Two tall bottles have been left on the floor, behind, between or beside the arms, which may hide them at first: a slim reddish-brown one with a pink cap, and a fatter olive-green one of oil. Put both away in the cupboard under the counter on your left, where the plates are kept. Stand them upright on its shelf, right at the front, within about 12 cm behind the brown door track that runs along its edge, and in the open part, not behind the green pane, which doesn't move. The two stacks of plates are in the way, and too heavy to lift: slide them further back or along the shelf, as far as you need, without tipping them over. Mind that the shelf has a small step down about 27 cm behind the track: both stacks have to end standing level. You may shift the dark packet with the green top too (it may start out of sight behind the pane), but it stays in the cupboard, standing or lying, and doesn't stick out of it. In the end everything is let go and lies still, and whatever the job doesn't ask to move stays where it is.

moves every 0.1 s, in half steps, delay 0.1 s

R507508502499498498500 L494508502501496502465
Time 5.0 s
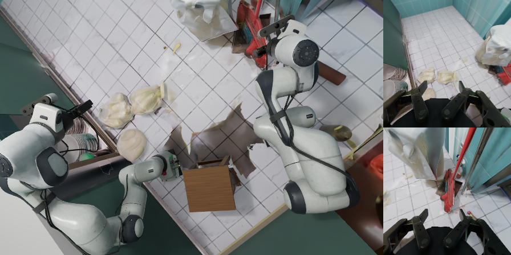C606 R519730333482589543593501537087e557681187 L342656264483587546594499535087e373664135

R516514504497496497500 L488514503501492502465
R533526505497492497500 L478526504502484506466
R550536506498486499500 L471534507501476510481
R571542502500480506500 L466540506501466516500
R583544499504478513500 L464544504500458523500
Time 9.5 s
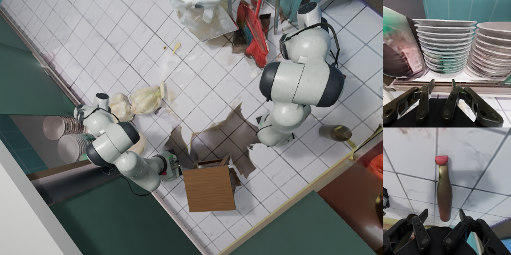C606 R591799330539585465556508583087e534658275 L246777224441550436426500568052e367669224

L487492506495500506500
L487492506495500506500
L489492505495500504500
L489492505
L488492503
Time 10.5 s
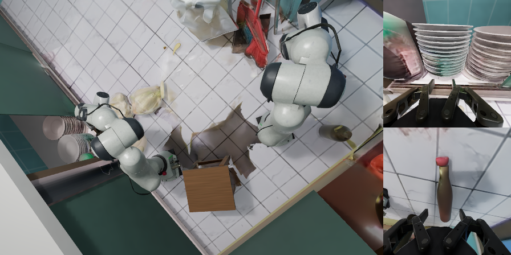C606 R590799330539585465556508583087e534657275 L244776225440545434426500568052e369673229

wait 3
L502502501
L502502501
R505510496 L496502493
R508520491 L487502485
R518542484 L479502477
R527562478500502500500 L474502470
R538578472 L474500470
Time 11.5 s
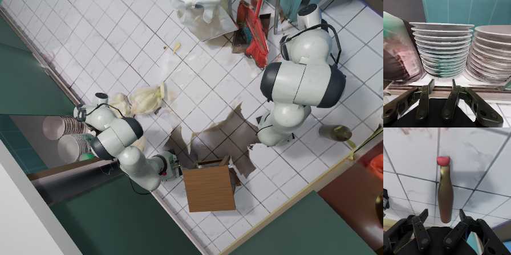C606 R590801328538586466556508583087e534658276 L242777223441547434426500567052e368673229

R540588467 L478498473
R540586472 L481496477
R538580474493500498500 L481496477
R532566480494500500500 L481496477
R527554486 L478496475
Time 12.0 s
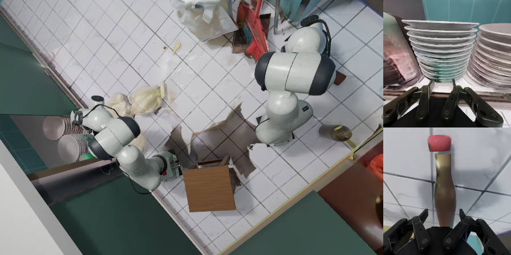C606 R595813323538586466557507582087e530663285 L238777219442549434425500566052e365673230

R519538492 L478496473495504504500
R513526496 L475494472495504504500
R508520500 L473492471493504506500
R507518502 L468492462493504506500
R507518502 L461492453493504504500
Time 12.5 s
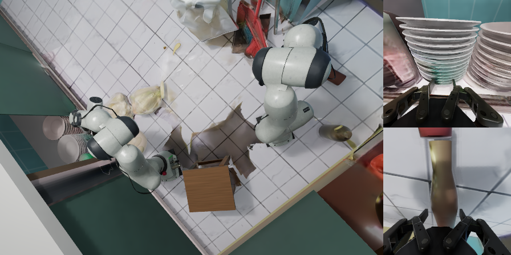C606 R597817321539585465557507582087e528666290 L236778218443550435425499566053e363673230

R507516502 L455490445491502505500
R509514502497498503460 L450488436491502505500
R511510501498498501460 L447486432489502505500
R509506503498500499460 L447486432487502506500
R505502503499500498460 L447484434487502506500
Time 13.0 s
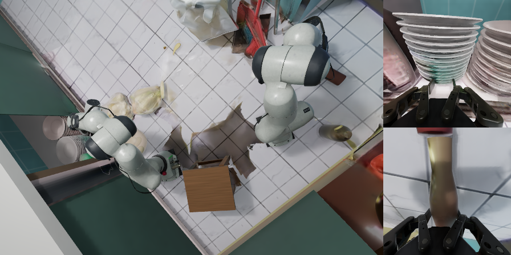C606 R598818321538586465557509582065e528667292 L232779215443552437425499566053e361673230

R500502500499500498460 L448482436486504508500
R498502499499500498460 L447482439486504508500
R498502499500500500460 L447480439486504508500
L447480439486504508500
R498494499 L447480439485504506500
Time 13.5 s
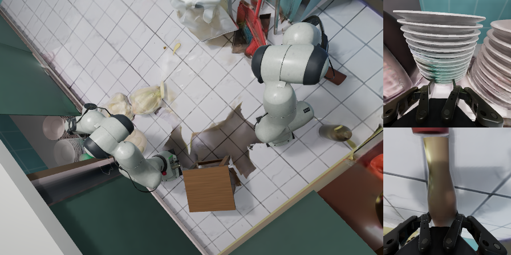C606 R599819322538586465557509582060e528667293 L227779210443553437425498566053e357675232

R498484499 L445478441485504506500
R498470499 L445478441485504506500
R498454499 L444478444486504508500
R498444499 L443478442486504508500
R493436498 L445478441485504506500
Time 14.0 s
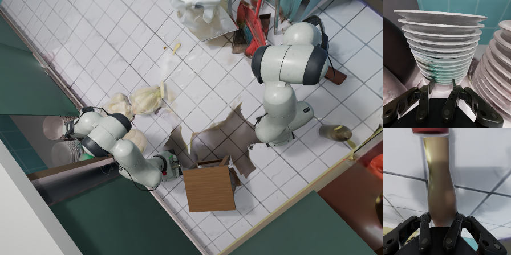C606 R599818322538585465557508582060e528667292 L222779204443553437425498566053e353676233

R491438497 L445478441485502506500
R488442495 L445478441485502506500
R488454495 L448480444485502506500
R490464493 L453480447485502506500
R491470492 L461480453485502506500
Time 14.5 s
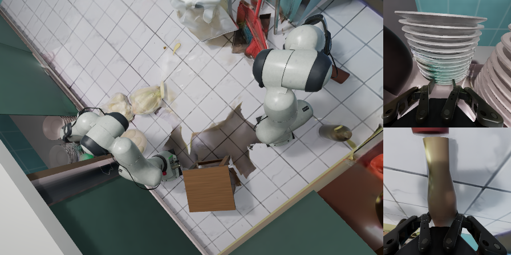C606 R599812323538586465557508582060e529664287 L217779200443553437425498566053e350678234

R493474490 L468482462485502506500e492534529
R493474490 L473482466485502506500e496532528
R493474490 L476484469485502506500
R490478495 L477484471487502506500
R487484500 L479484471487502506500
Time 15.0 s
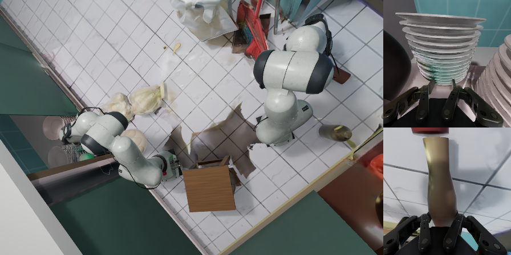C606 R600810321539585463557509582060e530663286 L215778198442552437425499567053e348679235

R488492501 L479484473489502505500
R490496501 L479484473489502505500
R496500501 L479484473489502505500
L479484473489502505500
R503502503 L479484473489502505500
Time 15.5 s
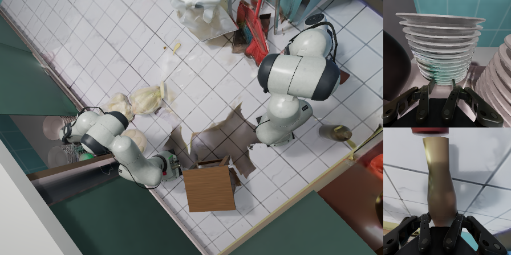C606 R598809321537586465557509582060e532660281 L215778198442551437426499567053e348679235

R505502503 L479484473489502505500
R505502503 L479484473489502505500
R503492503 L485484477489502505500
R503482503 L491484484489502505500
R497468503502500501490 L509484502489502505500
R489456505506500507490 L528484517489502505500
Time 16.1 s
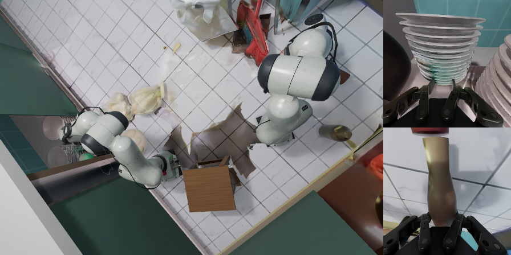C606 R598808321538585465556509582060e533660280 L215778198442551437426499567053e349679235

R475448507508500512490 L552484541489502505500
R460444506510500520490 L576484559489500505500
R445444506512500526490 L593488569493498506500e595502505
R433442507515500531490 L599492569495498506500e595498497
R415440508517500537490 L590492559502498506460
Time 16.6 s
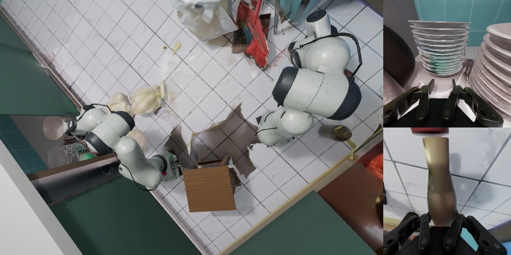C606 R596799321536587466555509583060e545656266 L223777209441549436427501568052e357679236

R404434507518500541490 L579492548504496507460
R388426510519498542490 L550488535515496510460
R380418510519496544490 L527484529524496510468
R365412508518494547490 L501480525536496510483
R349410503515494552490 L485482527547498511492
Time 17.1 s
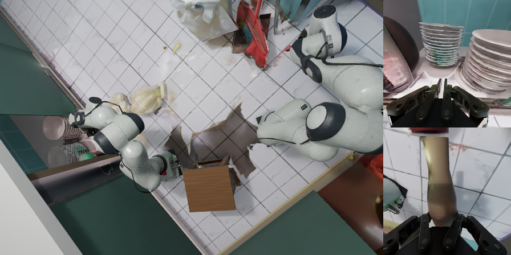C606 R580788322517595473552515584060e566658241 L231774221437549439428494569008e367678234

R336412496513492557490 L476486532555500511500e489462462
R331414491511490557490 L473492535557500510500
R330418488508488556490 L482502537558502512500
R327420484508486554490 L488510537558502514496
R323422481505484553490 L503524532557502517514
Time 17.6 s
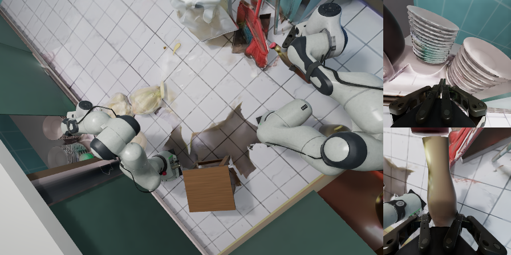C606 R553776320490597477545525586060e578666226 L223769230430559459433465565004e366674231

R320424478505482551490 L514532525553500518500
R319430474504480549490 L519538515545498520500
R320432470505480546490 L518536505538496524491
R320438468506480542490 L507530496529494527486
R320444470508482541490 L497528490522492527487
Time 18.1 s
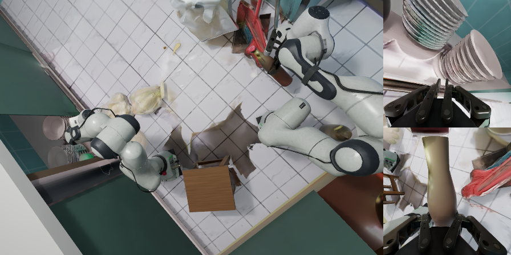C606 R524768314469592475528534590060e586672225 L223773237424562483439439551011e365676232

R319452472509484539490 L477522486513492523500
R317458473511484538490 L460518485509494518500
R317464473513486536490 L456512484505494511500
R315468475515488535490 L455508490502496508495
R316474477517490537490 L462506497504496505514
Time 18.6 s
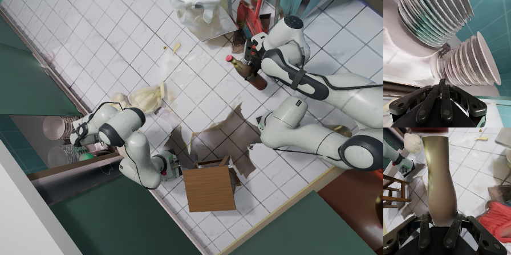C606 R495764308457586473510534594060e591674232 L218776236418556487445429545004e365687242

R317478479517492537490 L469506501
R320486484519494536490 L473508502
R326494491521496536490 L475510501501496502492
R338506502520498534490 L475510501501498502486
R350514513520498534490 L475510499501498502486
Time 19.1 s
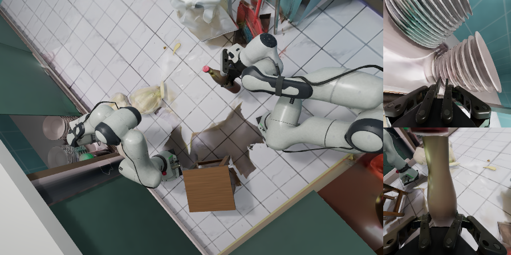C606 R462764301442579479496524597060e591673250 L212775236417555487445428543011e359688243

R366520525520500532490 L475510499
R377522536522502531490 L474510497
R392522544521506529490 L466508499
R402518550521508527490 L458506498
R411512559519508528490 L451504498
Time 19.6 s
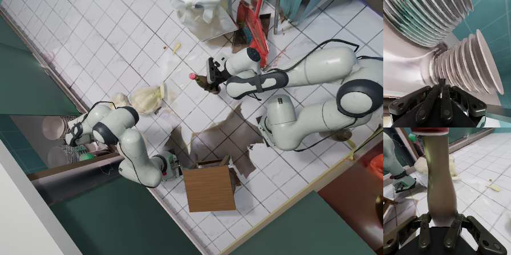C606 R439770299429568484490513599060e580672277 L208776237418555487445428542004e355689243

R417508566519508528490 L449502496
R423506571515510531490 L447502497
R427500570514510533490 L449502498
R438500564510508535490 L453502497
R447502561508508533490 L458500498
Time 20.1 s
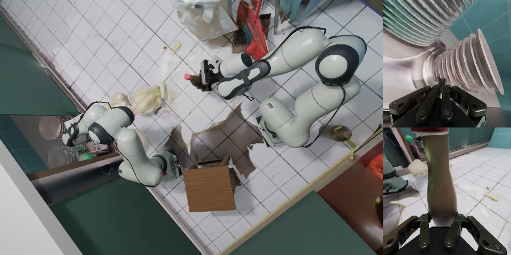C606 R426779304422561489490505599060e569681300 L201776237418555487445427541004e348690243

R463506557507508529490 L468500497
R473512556507508525490 L478500496494498502496
R480506552509510518490 L486502496494498500514
R484500551511510516490 L490502495494498500500
R486492550514510513490 L492504494
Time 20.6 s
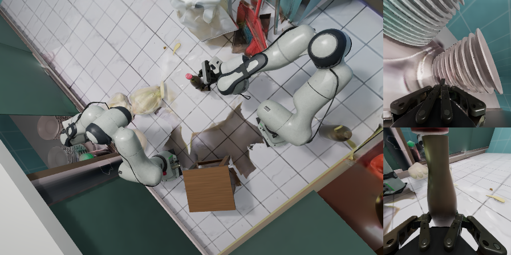C606 R422789305417554487488507599060e568698313 L198776238417555487445427541006e345690243

R488486551515510510490 L490498495496500501491
R492492550515510508490 L491498497496500501486
R496498551514510506490 L493498496499498502487
R498498551514508504490 L498502494
R500498550514508504490 L501502496
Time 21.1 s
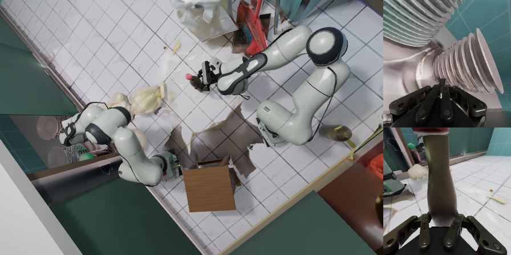C606 R421790305415551487489506599060e568704316 L196776237417555487445428543004e344690243

R502498549513508502490 L501502496
R502498549513508502490
R502498549513508502490
R502498549513508502490
R503498547513510502490
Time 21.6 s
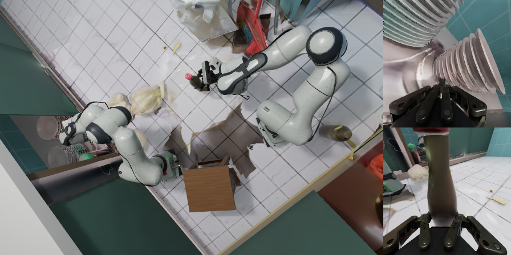C606 R420790306414550488489505599060e568705316 L196777237417555486445428543004e344691243

R504498534509508502490
R501498518504504501490
R499496504
hold
R501496498
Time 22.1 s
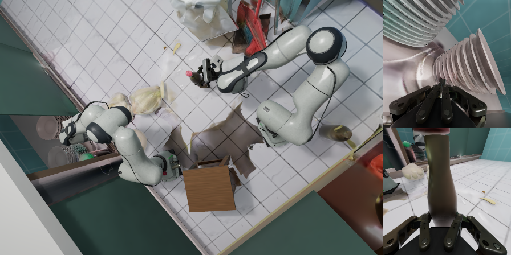C606 R421790311414550493492500600060e568706316 L196777237417554486445428542004e344691244

R501496498
R501496498
R501496498
R501496498
R501496498
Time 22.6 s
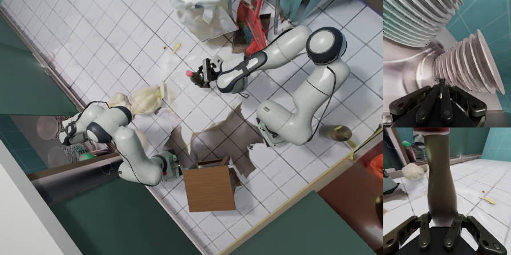C606 R421790311414550493492500600059e568706316 L196777237417554486445428542004e345692244

R501496498
R501496498
R501496498
R501496498
R501496498
R501496498
R501496498
R501496498
R501502498 L513498500
R501508498 L523494500
R501508498 L546486499
R501508498 L568484497
R501508498500500500522 L594482495
R501508498500500500522 L612482492
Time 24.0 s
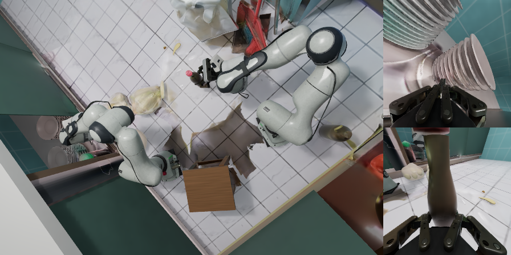C606 R421790311414550493492500600059e568706316 L200772237416552486447427543004e351691244

R501508498500500500522 L619484494500502492540
R501508498500500500516 L620490496499502490540
R501508498 L619498515495506489540
R499508498 L618504532490510488540
R510500497 L617508549484514488540
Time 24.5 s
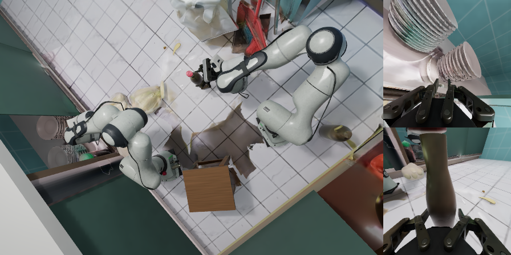C606 R421790311414550493493501600082e568706316 L217763240414549486450426545035e371687241

R516492497 L616510560480516489528
R535480500 L612512563478518490516
R555468503 L609514560476518490500
R576454505502500501505 L608514556476518490500
R591448505502498499505 L608512554475518493500e581494441
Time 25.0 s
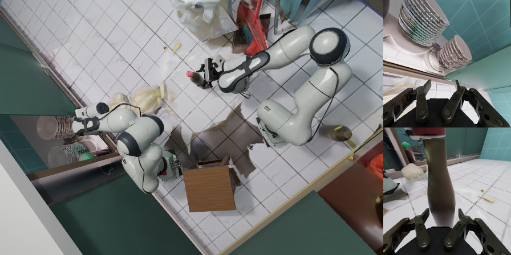C606 R424789312413549494494501600082e573705313 L236759254412547489455430556069e391685232

R607450510500498492505 L617512559473520493500e585500433
R617460514498500486500 L627510563472522496500
R618474517494500479500 L638506566471522500500
R615488516490502474500 L644500564470524503500
R611500515488504472500 L647496561471524507500
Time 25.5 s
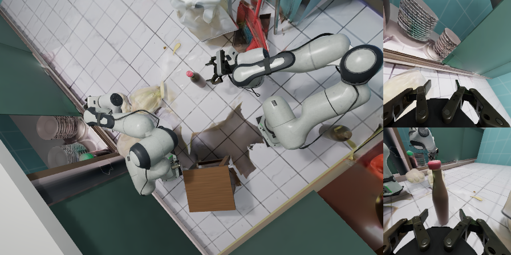C606 R441776317412547495495501600087e592698294 L259756271411545495464437569069e407684218

R606506515486504473500 L647494559471526507500
R608508514484504473500 L647494555471526507500
R613508515483506476500 L647494553471526507500
R626504517483508476500 L649494552471528507500
R637504520483510476500 L649496552471528507500
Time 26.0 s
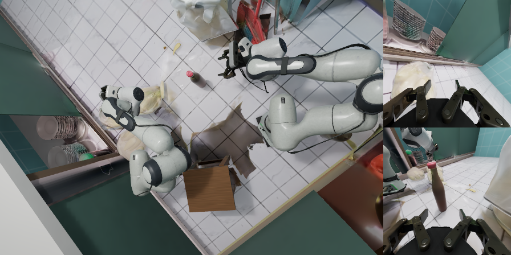C606 R459772323415553495498507600087e601688269 L289751285408539506481445581069e420686199

R645504518481512477500 L650496548471528507500
R649504517481512477500 L651498545470528505500
R648504513481514477500 L654502540472530504500
R647502509481514478500 L657506537472530504500e516514428
R646502501481516478500 L660510532470530503500e511514432
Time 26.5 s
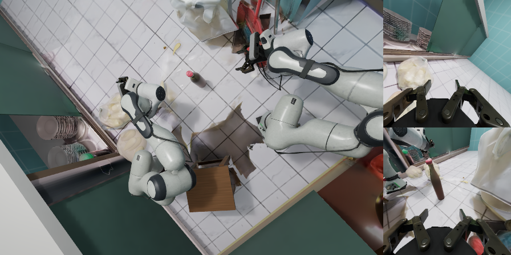C606 R485769328418558498506511599087e603686242 L319745297409535520501453588069e425687181

R648500494482518480500 L660510528470528505500
R654496486482520482500 L661512523470528505500
R658492478481522485500 L661514522470528505500
R663486467483524486500 L661516515468530505500
R665482460483526486500 L664520510468530503500
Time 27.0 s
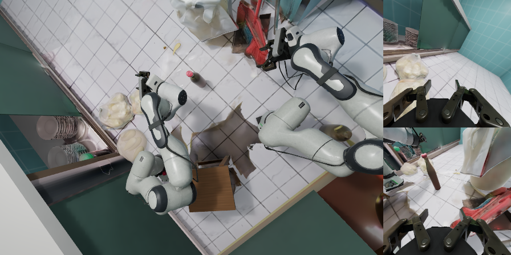C606 R513767329423564505518514597087e596685218 L351741304413534535521461590069e425688167

R666480447485530486500 L664524504468528503500
R665482437485532486500 L666528499467528501500e490494474
R660482426485534486500 L661532494465526500500
R655482417485536486500 L654534492465526500500
R650482406485538486500 L642536487465524500500
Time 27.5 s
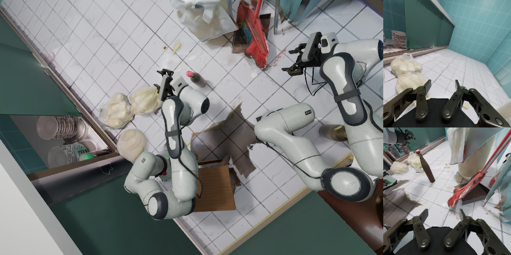C606 R545763321430569518537513592087e580689194 L383737306419532548540471587069e424688159

R645482399485540484500 L635538485465522500500
R638482388485542484500 L624542482464520498500
R632482382485542484500 L615544481464520498500
R623482372483544484500 L608546479466518498500e488480508
R617482366483546484500 L603546476465518496500e490482509
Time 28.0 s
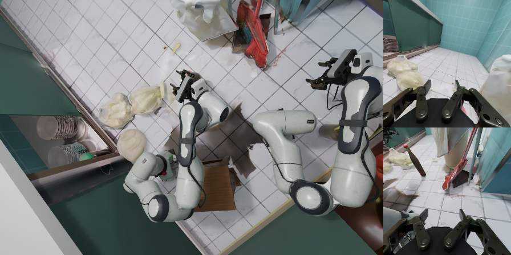C606 R573759304443575534560509580087e555695177 L409735304425532557554480582069e423689155

R609482360481548487500 L603546474464518498500
R603482353481548487500 L604544471465518500500
R593484348480548489500 L596544472465518502500
R583484344478548490500 L590546473467518501500
R570486348479546492500 L575548478466516499500
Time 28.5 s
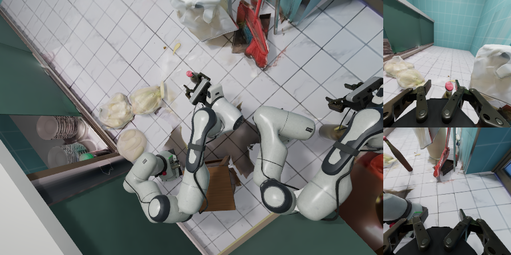C606 R595754280464581546581503559087e529701172 L428736301431535563563488577069e423689153

R559486353480544495500 L561548482466514499500
R547490363480542497500 L538550489469512501500
R539492370481538499500 L522552496471510500500
R531494372482536501500 L510550497473506500500
R527496373482534503500 L504546499474504497500
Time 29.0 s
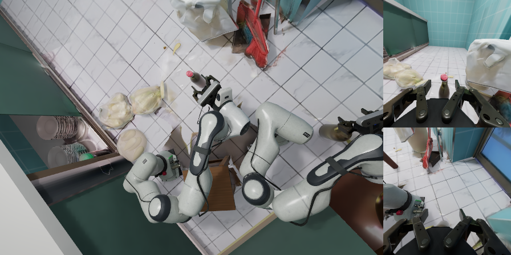C606 R607751255482585549593498537087e511705174 L437737299434536566569493572069e423689153

R522498377483534505500 L502544499476504497500
R518500378485532505500 L502544501476504497500
R511506388487530506500 L502542501476504497500
R507508398488528508500 L502542499478504496500
R502514414488524508500 L502538501480502495500
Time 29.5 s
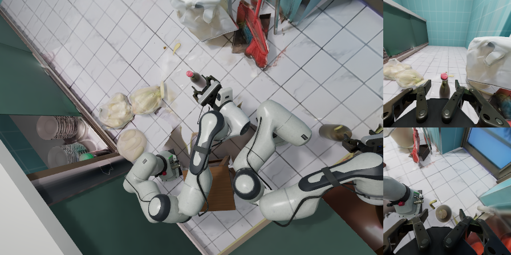C606 R613749234495588548598496519087e503706178 L437739299434538565569496572069e423689154

R499518425490522509500 L502526501486502496500
R495524447490518509500 L504514501491502497500
R493526462491516511500 L506504500
R493522477491512511500 L506498498
R494518485491510511500 L504498499
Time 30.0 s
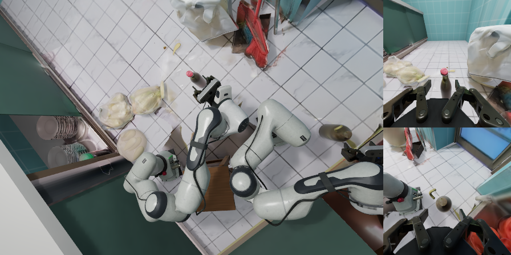C606 R614751225499588547599496510087e499707180 L437743299436545562570501571069e421685157

R494514487490508509500
R495512489490508509500
R495512489490508509500 L498496499
R495512489490508509500 L496496499
R494510493492508509500 L496496499
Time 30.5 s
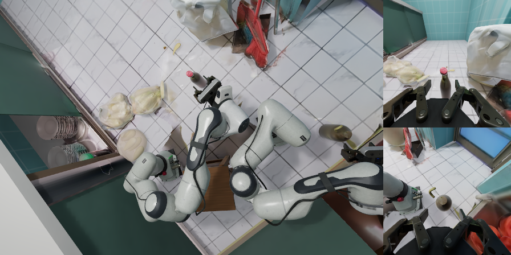C606 R615752224499589546600496509087e498707180 L438743299437546563571501571069e421685157

R493506498496506507500 L496496499
R496504501497502505500 L496496499
L496496499
L496496499
L496496499
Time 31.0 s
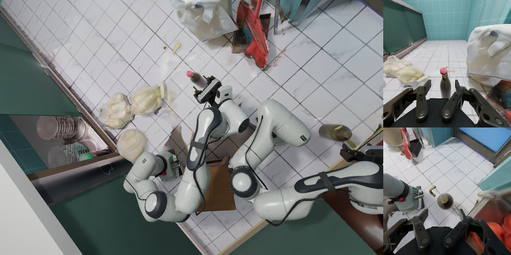C606 R614753223497590544600500506087e499707179 L438743299437545563571501571069e421685157

L496496499
L498496499
hold
hold
hold
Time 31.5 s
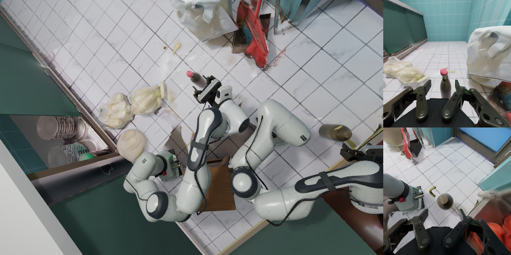C606 R614753223497590544600500506087e499707179 L438743299436544563570501571069e422686156

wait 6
R499510502500502500500 L492506509
R500520506 L486512515
R499542517500508500500 L473522529
R498562528502510499500 L462532542
R499582540501516498500 L450540558
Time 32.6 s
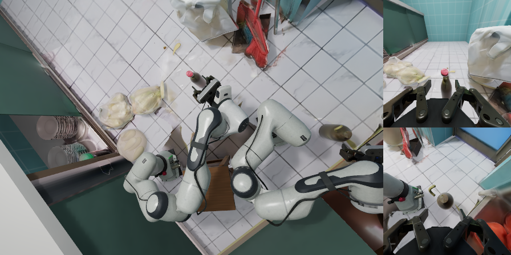C606 R614756223497590543600501505087e499708179 L436743300435544562570501572069e422687157

R497592547501518498500 L444548566
R496590549503518495500 L444550566
R493584548503518495500 L448548563
R496572543503514495500 L457542552
R497562538503512497500 L465536546
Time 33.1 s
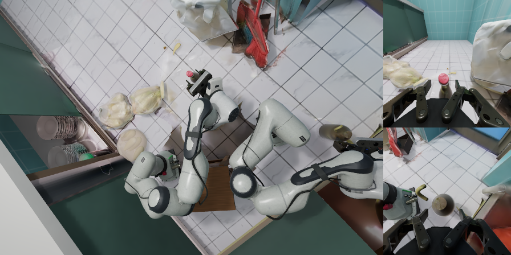C606 R614771229500590543600502497087e497710179 L425750310435545561569500573069e424687162

R499546532503510497500 L477528536503504503500
R499536525501508498500 L483522528503504503500
R499524519501506498500 L494516521503504503500
R498516513499506498500 L498514515
R498510509499506498500 L503512512
